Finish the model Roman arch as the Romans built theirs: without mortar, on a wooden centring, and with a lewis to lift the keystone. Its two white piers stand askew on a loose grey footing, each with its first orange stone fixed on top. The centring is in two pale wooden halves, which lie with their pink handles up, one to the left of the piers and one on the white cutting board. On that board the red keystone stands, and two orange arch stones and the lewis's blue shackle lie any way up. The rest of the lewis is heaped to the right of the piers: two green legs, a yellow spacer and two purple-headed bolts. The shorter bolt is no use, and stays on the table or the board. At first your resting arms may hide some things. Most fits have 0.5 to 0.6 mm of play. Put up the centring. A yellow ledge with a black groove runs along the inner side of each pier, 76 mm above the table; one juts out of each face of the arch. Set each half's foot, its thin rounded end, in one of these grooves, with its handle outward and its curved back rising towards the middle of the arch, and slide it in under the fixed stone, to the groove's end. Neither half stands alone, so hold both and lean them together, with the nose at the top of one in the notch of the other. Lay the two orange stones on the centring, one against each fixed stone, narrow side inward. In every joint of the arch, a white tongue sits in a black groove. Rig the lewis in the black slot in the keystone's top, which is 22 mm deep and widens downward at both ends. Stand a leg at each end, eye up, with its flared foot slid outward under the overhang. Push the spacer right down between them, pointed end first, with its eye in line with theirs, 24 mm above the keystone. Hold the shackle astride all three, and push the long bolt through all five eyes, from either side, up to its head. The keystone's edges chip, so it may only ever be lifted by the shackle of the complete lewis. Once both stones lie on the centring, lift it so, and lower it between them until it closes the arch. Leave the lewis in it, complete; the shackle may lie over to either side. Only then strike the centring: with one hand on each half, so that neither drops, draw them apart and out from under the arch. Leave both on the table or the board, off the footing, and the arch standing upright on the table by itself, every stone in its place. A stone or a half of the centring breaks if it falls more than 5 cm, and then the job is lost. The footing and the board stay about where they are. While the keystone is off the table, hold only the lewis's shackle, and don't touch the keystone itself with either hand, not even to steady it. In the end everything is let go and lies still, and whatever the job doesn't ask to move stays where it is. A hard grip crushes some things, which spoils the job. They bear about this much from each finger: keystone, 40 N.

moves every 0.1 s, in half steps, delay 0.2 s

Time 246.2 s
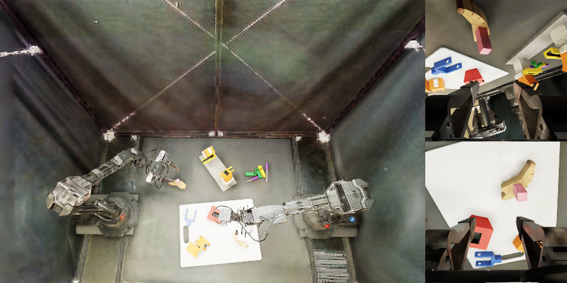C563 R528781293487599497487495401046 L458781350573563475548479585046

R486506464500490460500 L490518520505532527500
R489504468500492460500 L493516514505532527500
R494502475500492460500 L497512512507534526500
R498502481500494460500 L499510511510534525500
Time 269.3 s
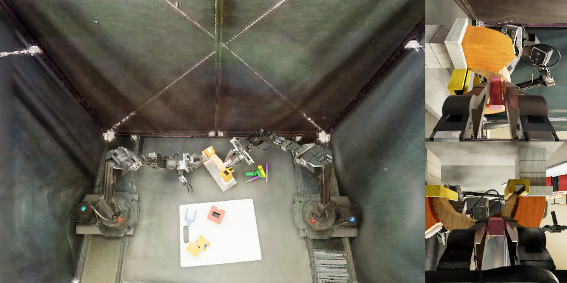C563 R516785366423534446557500418016 L497783372600496507496400500016

L504500500
L504500502504500502490
L504500500
L504500500
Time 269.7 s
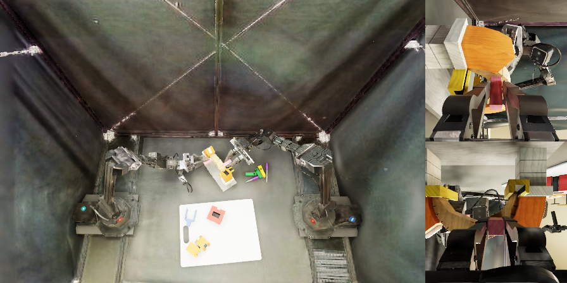C563 R516785366423534446557499418016 L497783372600497506497400499016

L504500500
L504502500
L505500498
L504498502
L504500500
L504498502
L504500500
L504498502
L504498500
L504500502
L504498500
L504498500
L504500500
hold
L504498500
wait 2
R498500499498500499514 L504500500504500502514
R498500499498500499507 L504500500504500502507
R499500497500498500505 L503500499504500502505
R502496501 L501492503
R503496504 L501494503
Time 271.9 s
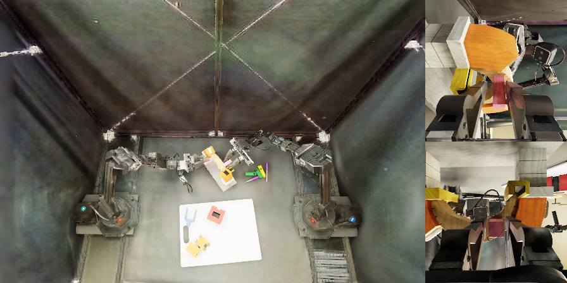C563 R515785365423535446557498418023 L497784371600499505499400499024

R503496504 L500494504
R503498504 L499496502
R502498505502500501507 L499496502500500500506
R501500503500500500507 L499496502500500500506
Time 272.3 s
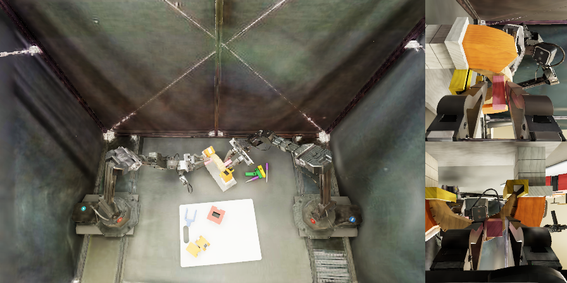C563 R516785365424534446557498418023 L497784371600498505499400498023

L500496500
hold
hold
hold
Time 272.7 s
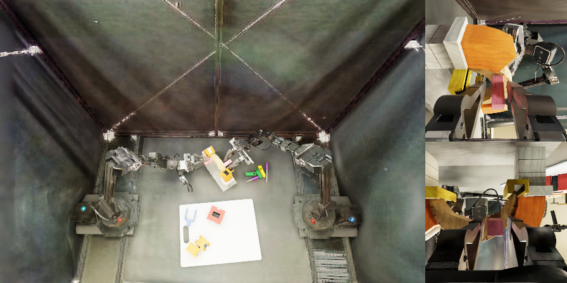C563 R516785365424534445557498418029 L497784371600498505499400498028

R511488510502500501500 L500498500500500500508
R521476517504502502500 L499498502498498499508
R537472529 L484498497500500500505
R547464536 L469496496
R548464524502514496500 L450498493
R547456514502526492500 L435500497
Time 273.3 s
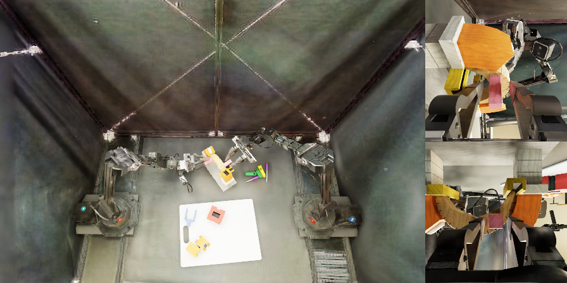C563 R521783369423535446557499418029 L496783370600498504498400498035

R542442496500534491500 L446504496496494507500
R539434484500536491500 L460504496491488513500
R535436484499530493500 L476504490490488515500
R533438478499528493500 L481508484489486519500
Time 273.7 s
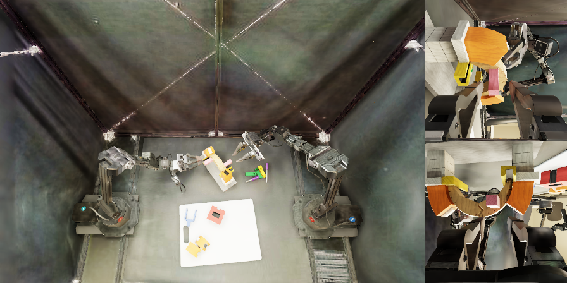C563 R528775370418538458545498411029 L489782371600500507500400498035

R535436475499528493500 L484510474486486520500
R536434468501528494500 L485510468485486522500
R540442464499530493500 L482512460482486522500
R542446460500530491500 L482512451481486524500
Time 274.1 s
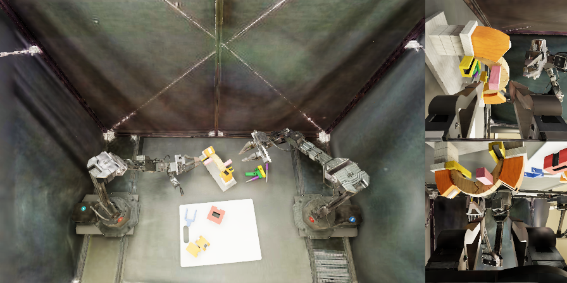C563 R534761366413542474527497404029 L486782368598513516512401506035

R541452462500530491500 L482514446481488524500
R539468457500528491500 L481514435480490523500
R539480452499528493500 L482516424478492523500
R535486451499526493500 L482518420478494523500
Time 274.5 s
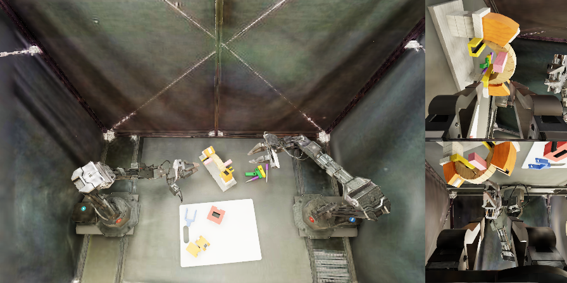C563 R541750360412546491508497400029 L483782359594527521524404517035

R535500452498528490500 L483518416478496523517
R534512454498528490500 L482520418479498521517
R535518457500528491500 L482520413479500521510
R532518462500528491500 L486518415479502521500
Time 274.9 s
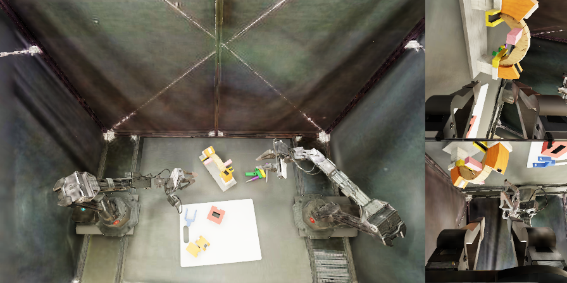C563 R548747351413550506491497400029 L482782345590540519534410529050

R528518465500528491500 L490514415479502521500
R527518468502526492500 L494512417480502519500
R521518475502526492500 L496512413480504519500
R520520481502526487500 L497512416479504521500
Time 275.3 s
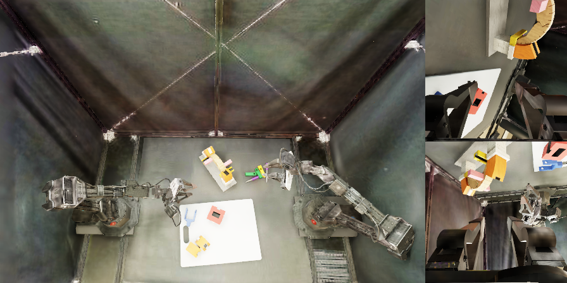C563 R554747344418552522473497404029 L480783330585551512543419539052

R518518482503524486500 L497508416480504522500
R509514491505514489500 L500506446486502515500
R500512500508504493500 L500512446489502517500
R500512509505502494500 L500516437489500522500
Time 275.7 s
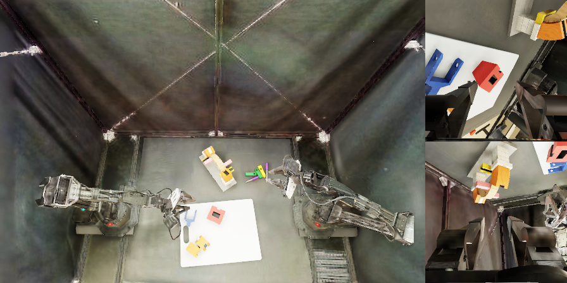C563 R557748339424556532459497409029 L479784315579561502553429546052

R497512505 L498522419489502528500
R496512505 L500518442498504521500
R493510501 L500516445498502521500
R493508501 L501514438494498526500
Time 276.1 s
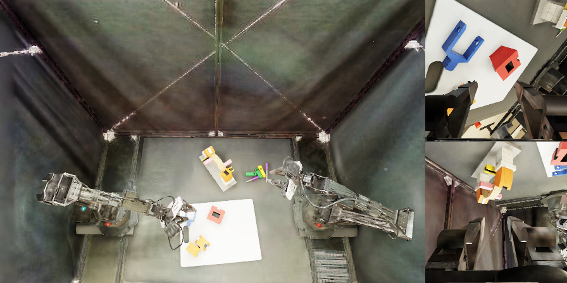C563 R558748340425557535458500409029 L478785304571570497561440553052

R496508498 L499514430493500528500
R497504501 L499514426490494533500
L498518423490490538500
L499520426490486542500
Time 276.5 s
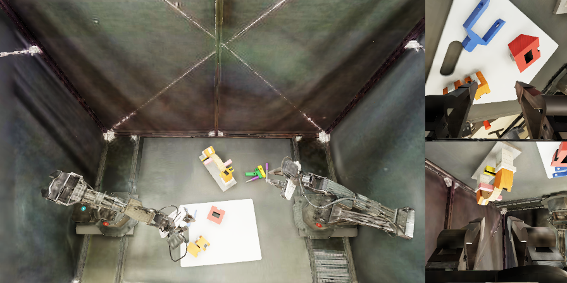C563 R557749340426557534458500409029 L477786295562579496567451556052

L499518430491484540500
L500516442493480541500
L497518452494480539500
L502512470497488525500
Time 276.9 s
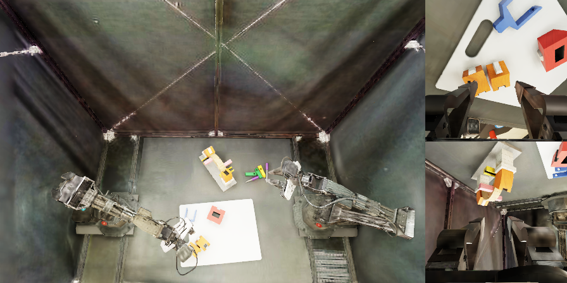C563 R557749340426558534458500409029 L476789282539592496569474567052

L501512476498488526500
L503514477498482530500
L501516480498478537500
L501516485498476537500
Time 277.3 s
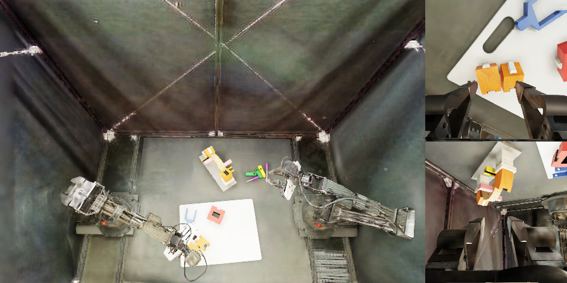C563 R557749340426558534458500409029 L476791277523597497565487575052

L502518492497484523500
L504518500499492511500
L507520504
L507522504
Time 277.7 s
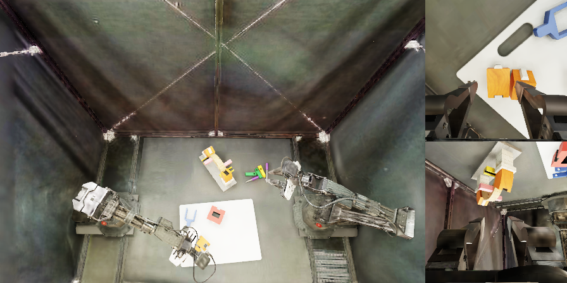C563 R557749340426558534458500409029 L475793274509600497558498582052

L507522504
L504518506
L502514505
L499512506
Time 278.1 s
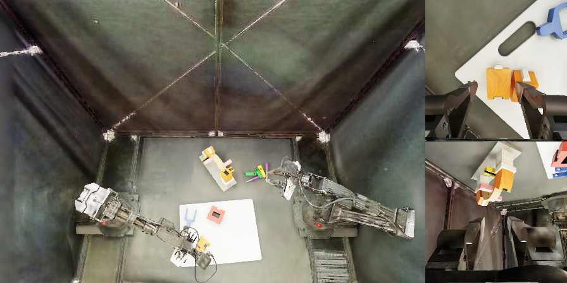C563 R557749340426558534458500409029 L476795274509600496557498582052

L499512506
L499512506
L499510506
L499508506
L500504504
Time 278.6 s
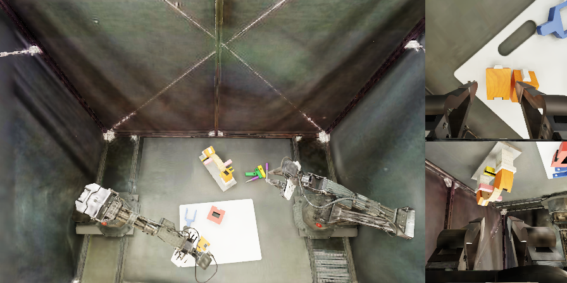C563 R557749340426558534458500409029 L476796274508600497557498582052

L498504504
hold
hold
hold
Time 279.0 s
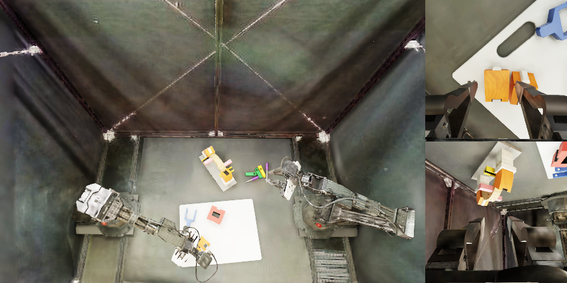C563 R557749340426558534458500409029 L476796275508600497557498582052

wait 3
L498510499499500502500
L497524501
L500528500
L501528498
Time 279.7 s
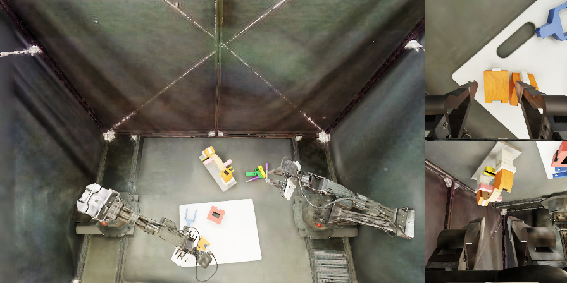C563 R557749340426558534458500409029 L476798275507600497557499582052

L501522498
L501520498
L498514499
L499514497
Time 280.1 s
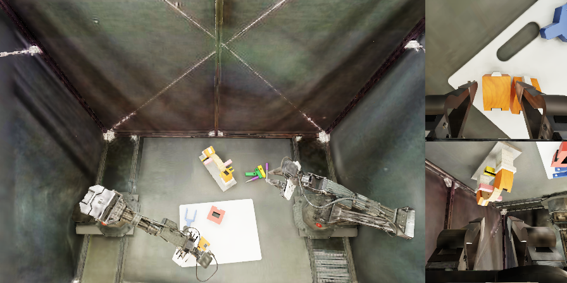C563 R557749340426558534458500409029 L476802275507600497557499582052

L501516498
L499516497
L501510498
L500504500
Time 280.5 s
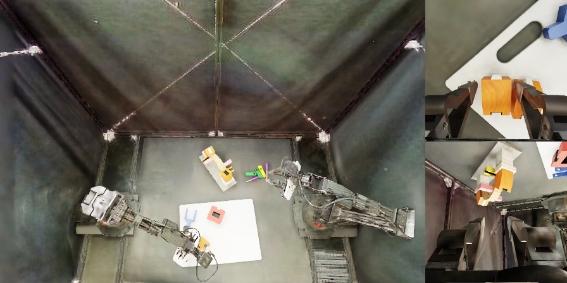C563 R557749340426558534458500409029 L476804275507600497557499582052

hold
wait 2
L498502499502500501494
L498502499502500501494
hold
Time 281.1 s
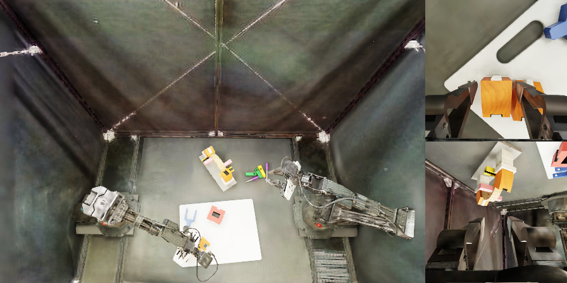C563 R557749340426558534458500409029 L476805275507600497557499582050

hold
hold
hold
hold
hold
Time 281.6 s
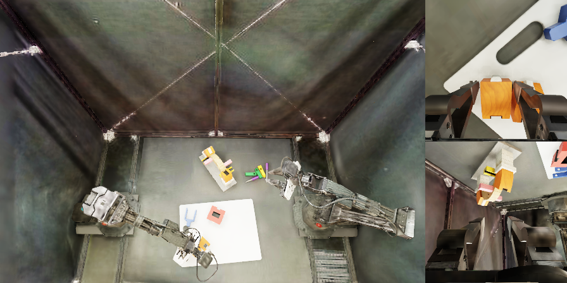C563 R557749340426558534458500409029 L476805275506600497557499582047

hold
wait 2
L501498498498500499460
L500500500498500499460
L500500500500500500461
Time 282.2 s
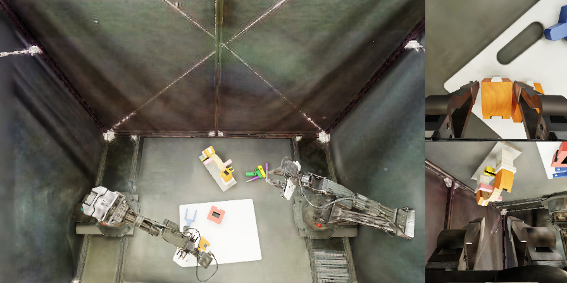C563 R557749340426558534458500409029 L476805275506600498557499582040

L501500498500500500461
L500498500500500500461
L501500498
hold
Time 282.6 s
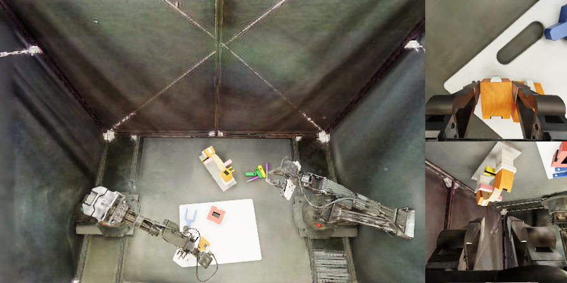C563 R557749340426558534458500409029 L476805275506600497557499582040

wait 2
L505472498499500497490
L512444495496500494490
L508438497497500496490
L504446500499500497490
L503466499
L505478498
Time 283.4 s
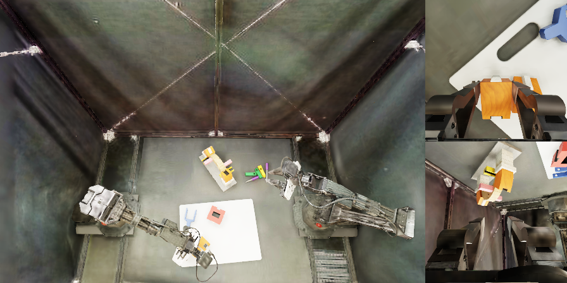C563 R557749340426558534458500409029 L476800275506600497557499582040

L507484499
L508484497
L508484497
L510484498
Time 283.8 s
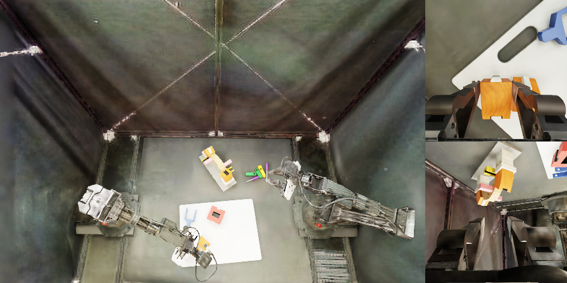C563 R557749340426558534458500409029 L475798275505600498557499582040

L508486497
L504494500
L503496499
hold
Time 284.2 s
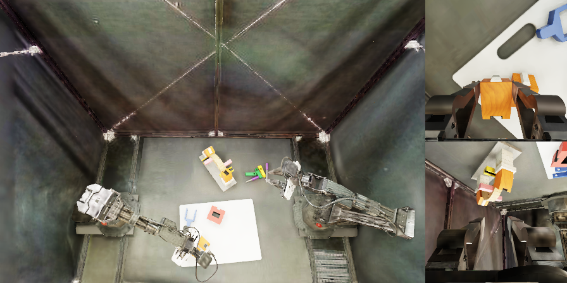C563 R557749340426558534458500409029 L476797275506600497557499582040

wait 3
L498484508498490504490
L496466513496482505490
L496458522492470507490
L497460530489460508490
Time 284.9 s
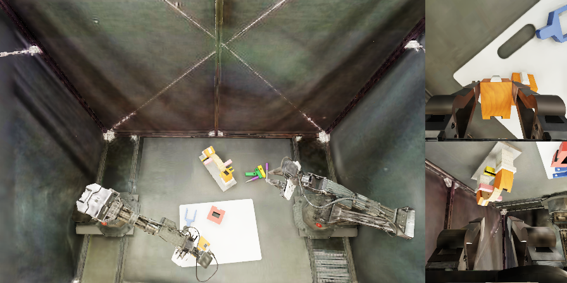C563 R557749340426558534458500409029 L475795275506600497555500584040

L494464535490456511490
L493462537490456511490
L490462542488456512490
L491460547488456510490
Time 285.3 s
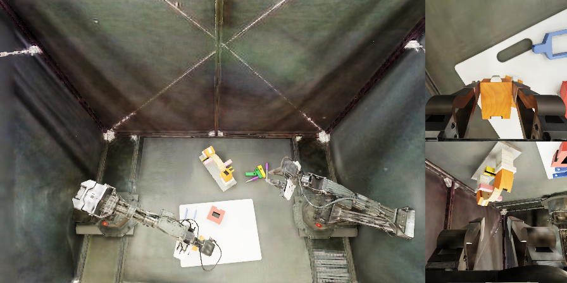C563 R557749340426558534458500409029 L474787280501600492531507595040

L491460554488456510490
L493460555488458510490
L493460559488456512490
L494460562489456513490
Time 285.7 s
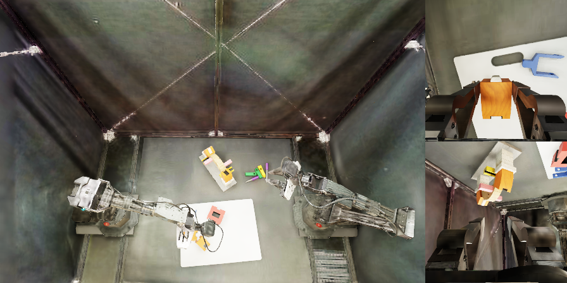C563 R557749340426558534458500409029 L472780288499599486507514599040

L492460565489456513490
L496462567488458512490
L501468572488458512490
L504474573488456514490
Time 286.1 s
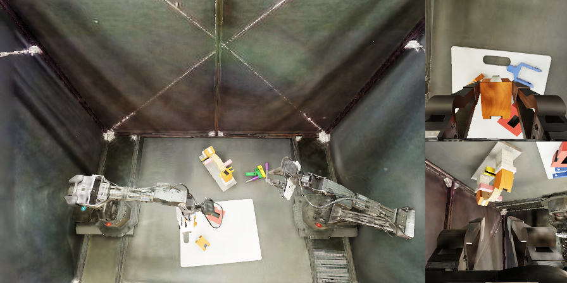C563 R557749340426558534458500409029 L471772300497598479476520595040

L506476574488456514490
L510478574487456514490
L513480578488456512490
L518482578487458514490
